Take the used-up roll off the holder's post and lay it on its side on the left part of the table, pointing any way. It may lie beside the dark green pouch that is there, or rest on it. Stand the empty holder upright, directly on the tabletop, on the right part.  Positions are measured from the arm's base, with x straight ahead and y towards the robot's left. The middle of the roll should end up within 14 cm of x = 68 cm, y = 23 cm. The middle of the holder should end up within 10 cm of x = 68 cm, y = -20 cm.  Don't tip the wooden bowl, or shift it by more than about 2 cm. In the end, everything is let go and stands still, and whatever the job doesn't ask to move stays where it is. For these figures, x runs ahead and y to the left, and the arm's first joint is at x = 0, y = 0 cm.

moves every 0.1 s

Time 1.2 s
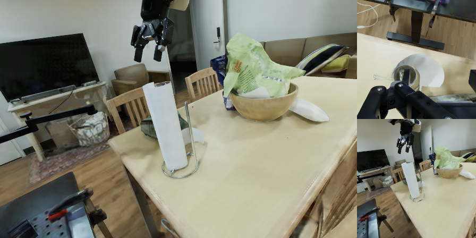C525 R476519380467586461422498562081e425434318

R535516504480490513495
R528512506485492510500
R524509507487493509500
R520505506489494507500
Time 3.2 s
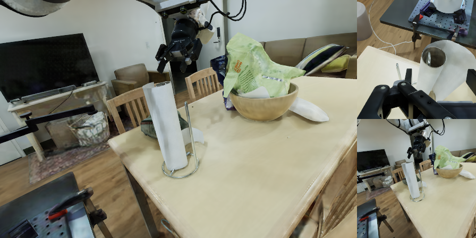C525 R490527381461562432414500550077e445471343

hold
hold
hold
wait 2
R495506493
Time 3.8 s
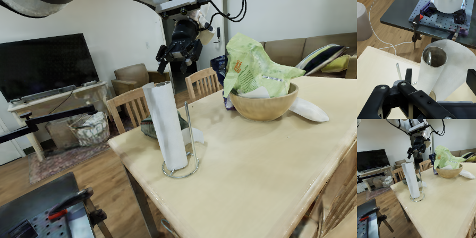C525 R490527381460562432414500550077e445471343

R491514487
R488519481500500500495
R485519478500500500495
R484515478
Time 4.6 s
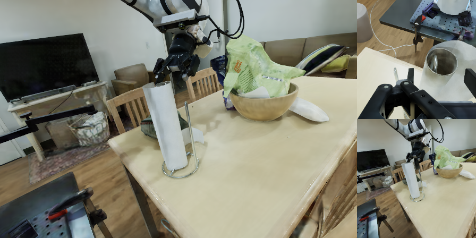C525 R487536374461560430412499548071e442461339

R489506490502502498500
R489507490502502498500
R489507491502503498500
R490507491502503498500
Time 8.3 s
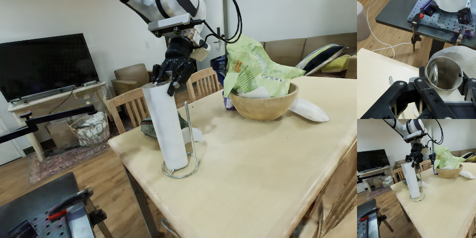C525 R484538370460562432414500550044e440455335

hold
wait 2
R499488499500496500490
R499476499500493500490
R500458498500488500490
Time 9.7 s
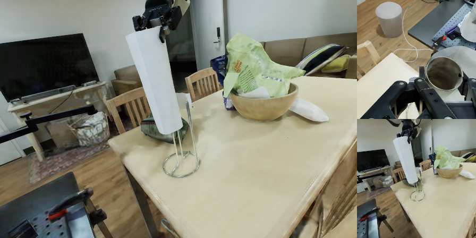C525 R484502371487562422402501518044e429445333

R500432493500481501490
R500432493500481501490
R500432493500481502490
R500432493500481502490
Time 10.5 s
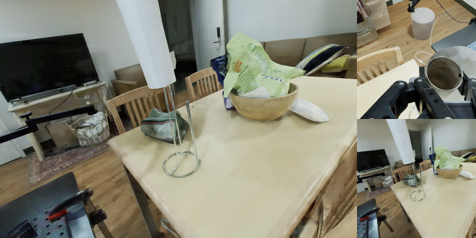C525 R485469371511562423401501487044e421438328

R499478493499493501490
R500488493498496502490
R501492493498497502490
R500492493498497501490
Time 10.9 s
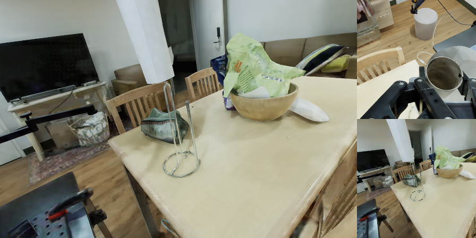C525 R485466371514562423401501483044e420437328

R500492493498497501490
R500493494
R499494495
R498496496
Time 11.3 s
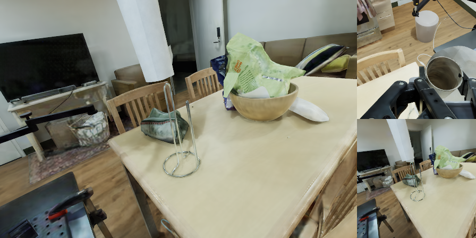C525 R485464370514562422402500481044e419437328

R498498497
R498500498
R499501498
hold
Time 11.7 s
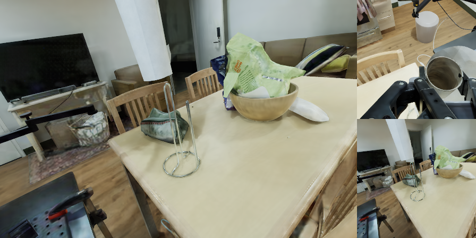C525 R484464370515561422402500481044e419436327

R501502500
R502501501
R502501501
R502501501
R502501501
R502501501
R502501501
R498502507505501501490
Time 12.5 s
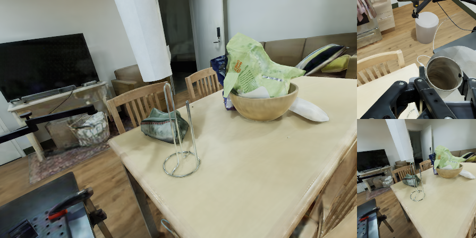C525 R485464369515561422402500481044e419436326

R494502513509501503490
R487505522516503506490
R482507530522504509490
R485515532525505510490
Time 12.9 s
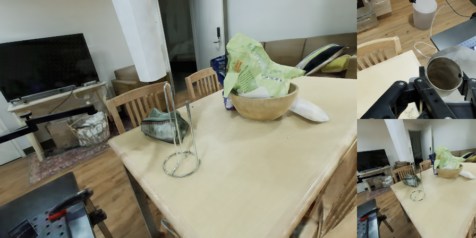C525 R481466374510571431402496482044e419436326

R491523532527505511490
R501533525524505510490
R507541518521504509490
R509544512518504508490
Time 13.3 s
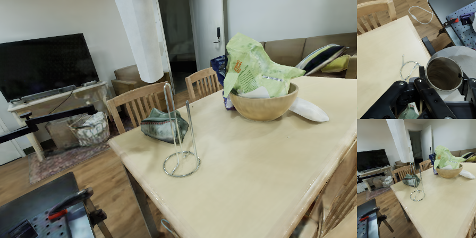C525 R483475382501587450402491483044e421434321

R509546508516504508490
R509546505515503507490
R510546504514503507490
R505534501511502506490
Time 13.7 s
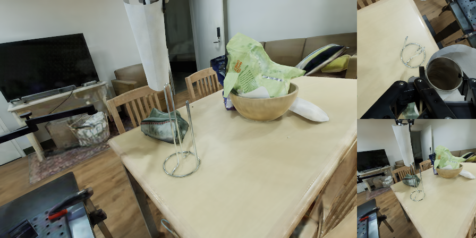C525 R488489385494593463402487485044e422432317

R506533501511501506490
R508535503513501506490
R511539504515501507490
R509531502512501506490
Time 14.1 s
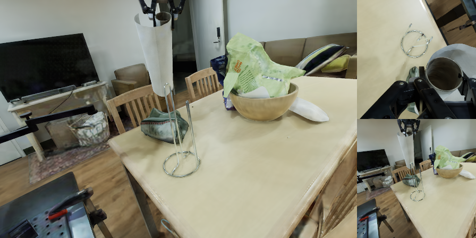C525 R492500386489596474402484485044e423431314

R510532501512501506490
R511534504513501506490
R512538506514501507490
R509530504512500506490
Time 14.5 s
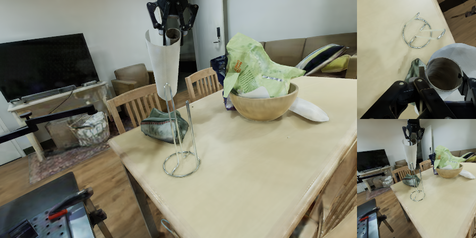C525 R496511387483597484403481485044e425431312

R511532505512500506490
R513535508513500506490
R516540510515501507490
R514533508512501506490
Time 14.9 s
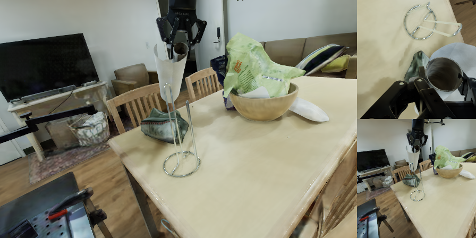C525 R500520387479598496404478483044e427432311

R516536508512501506490
R517537511513501506490
R519541512515501507490
R516533511512500506490
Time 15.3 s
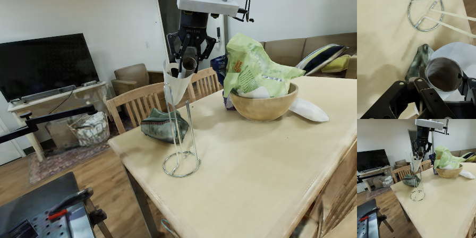C525 R504531389474596507405475482044e431434311

R518535510512500506490
R519537512514500506490
R521541513515501506490
R517534511512501505490
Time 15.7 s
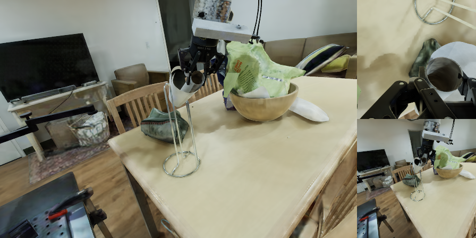C525 R509542390469593518406472481044e437438312

R518536512513501505490
R519537514514500506490
R521540516516500506490
R519533514513500505490
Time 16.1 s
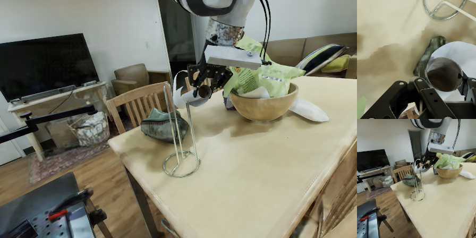C525 R512553390465589528407470479044e444443312

R521535516513501505490
R523536518515501505490
R525540520516501506490
R522532517514500505490
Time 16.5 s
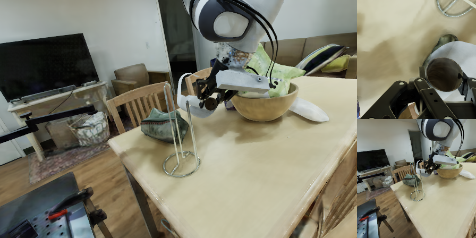C525 R516563391461584538408467477044e452449313

R520536520513500505490
R518538525513500504490
R517542529513501504490
R515534526511500503490
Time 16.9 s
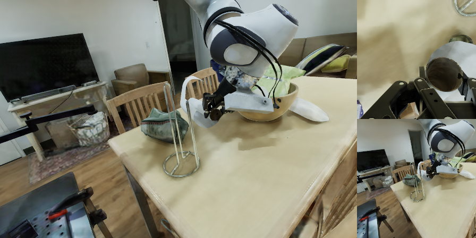C525 R519574394458578545409466475044e459458313

R510535528509500502490
R506534532507500501490
R503535536506500501490
R502529532505500501490
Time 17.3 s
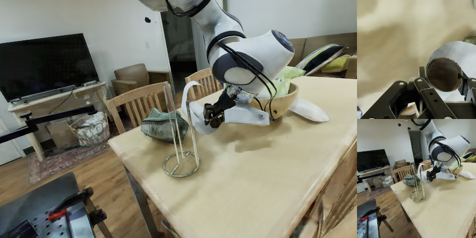C525 R518583400457576548410465474044e463466315

R502528530505500501490
R502525527504500500490
R502522525504500500490
R502520524503500500490
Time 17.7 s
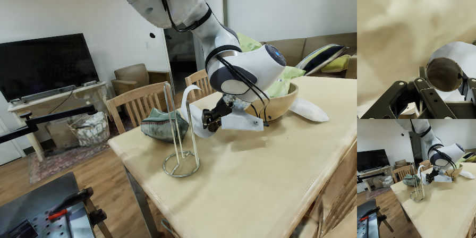C525 R517590405456575549410465474044e465471317

R503516520503500500490
R503514518503500500490
R503513517503500500490
R503513516503500500490
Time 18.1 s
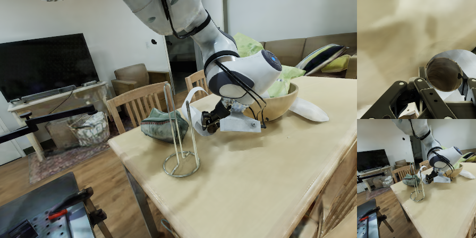C525 R516592407456575549410465473044e465473319

R503513517
R502514517
R502514517
R502512515
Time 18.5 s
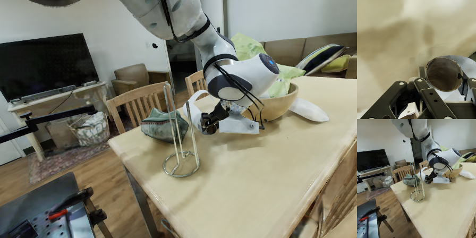C525 R516594409456575549410465473044e465475320

R503509513
R504508511
R504507510
R504507510
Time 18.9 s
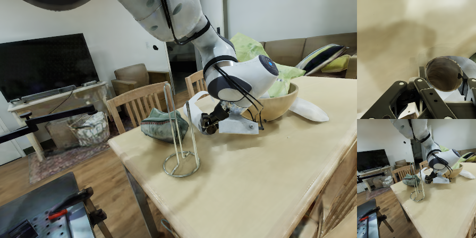C525 R516595410456575550410465473044e465476320

R503507509
R502505506
R502503502
hold
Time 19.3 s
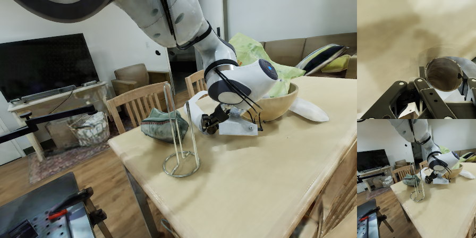C525 R516597413456574552410466473044e466479321

R501499497
R500499497
R498499497
R498499497
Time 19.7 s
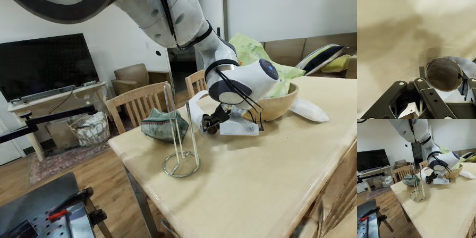C525 R517597413457574551410466473044e466479322

R497498498
R497498498
R497498498
R497498498
R498498498
R498498499
R498498499
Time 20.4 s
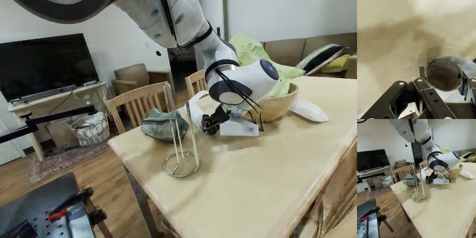C525 R517597412456574551410466472044e466479322

R499498499
R499498499
R499498499
R499498499
hold
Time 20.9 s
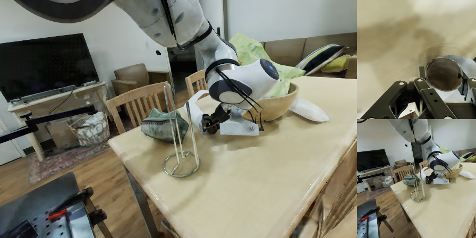C525 R517596412456574551410466472044e466479322

hold
hold
hold
hold
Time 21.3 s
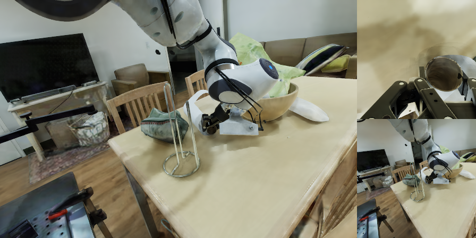C525 R516596412456574551410466472044e466478322

hold
hold
hold
R501501500500501500518
R501501500500501500518
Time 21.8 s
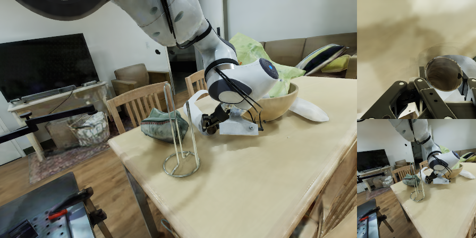C525 R516596412456574551410466472044e466478322

R501501500500501500518
R501500500500501500518
R501500501500501500509
hold
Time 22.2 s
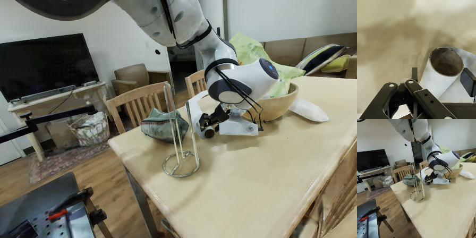C525 R516596412456574551410465472062e466478322

hold
hold
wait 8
R504491494
R508482487
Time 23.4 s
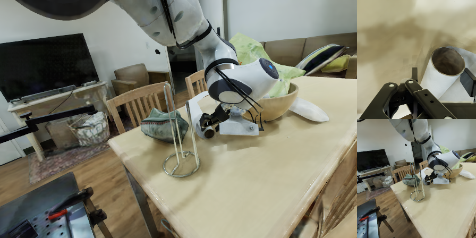C525 R517596412456574551410466473062e466478322

R515467475
R518454465
R513442461497501500500
R506435460494503500500
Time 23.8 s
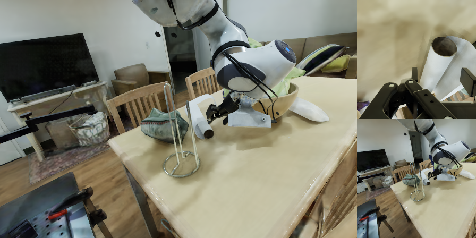C525 R525584405460574553408467476062e464470316

R492431466488507499500
R480429472484510498500
R471428477481512497500
R470429478480513495500
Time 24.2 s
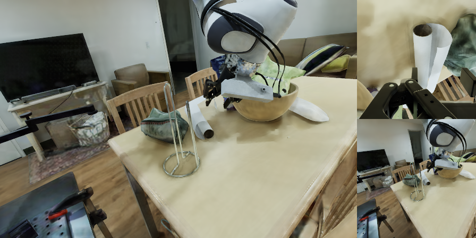C525 R523562399466581548406466491062e454452312

R471430478480515494500
R472432477480516493500
R472435475480517493500
R472438474480517493500
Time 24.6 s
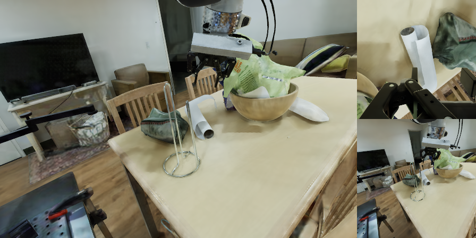C525 R515541394478591536405472512062e436436309

R470445473480517493500
R467451472481518493500
R463464470482517494500
R460474468482516495500
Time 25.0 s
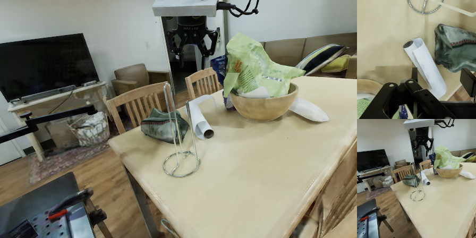C525 R506527387491597522407483534062e421428304

R466484472485512496500
R469492474487510497500
R473496476489509498500
R476498478490508498500
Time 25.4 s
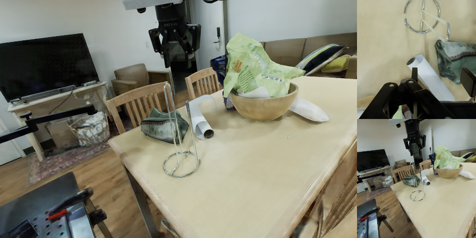C525 R496525380496599512411491546062e411424299

R480498481491507498500
R483496485492505498500
R489495490494503499500
R491494493495502499500
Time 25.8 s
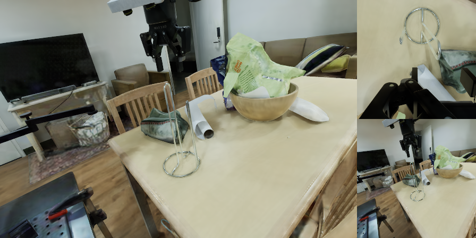C525 R491526376498600507414495551062e407423296

R493494494495502499500
R493495494495502499500
R493495494495502499500
R492494494495502499500
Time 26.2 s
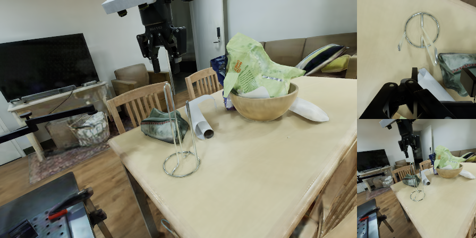C525 R489526374499600504416497553062e405423295

R493494494495502499500
R495493496495501499500
R498493497496500499500
R500493499497500499500
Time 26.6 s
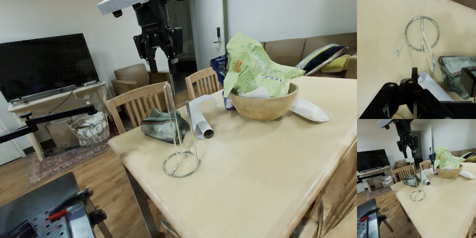C525 R487526373499600503416498555062e404422294

R501493499497500499500
R502493500497500499500
R502493500497499499500
R502494501
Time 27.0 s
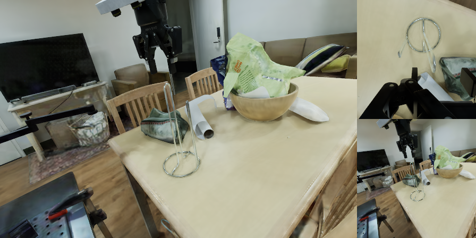C525 R487526372500600501416499555062e403422294

R502495502
R502496503
R502498502
R502500502
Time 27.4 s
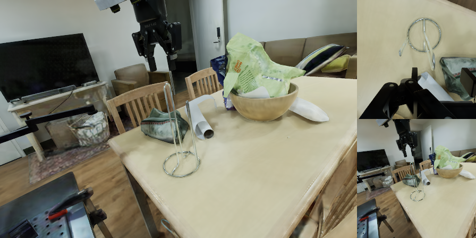C525 R487524372501600500416501554062e403422294

R502502501
R502503501
R501503501
R501503501
R502502501
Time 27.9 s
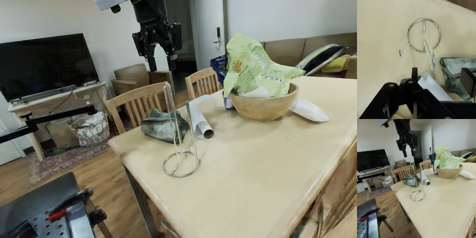C525 R487524372500600500416500554062e403422294

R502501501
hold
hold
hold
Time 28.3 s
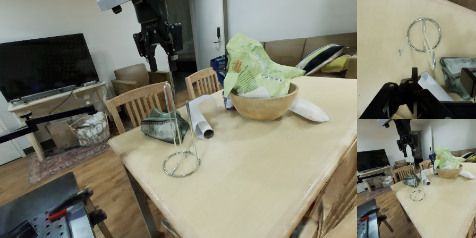C525 R487524373500600500416500554062e404423294

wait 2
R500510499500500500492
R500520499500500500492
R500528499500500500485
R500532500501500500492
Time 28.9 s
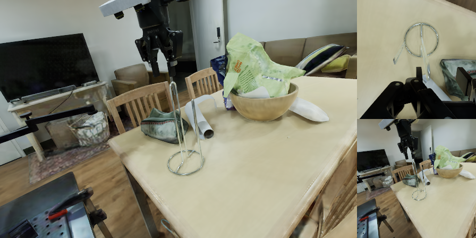C525 R487528373499600499416500554048e406423296

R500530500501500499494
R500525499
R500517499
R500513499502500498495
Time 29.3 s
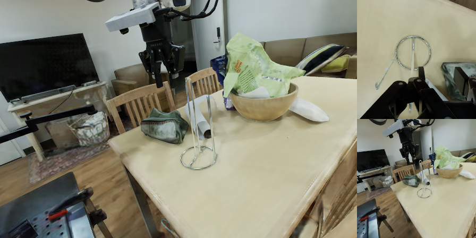C525 R488535373499600499416499554045e408423298

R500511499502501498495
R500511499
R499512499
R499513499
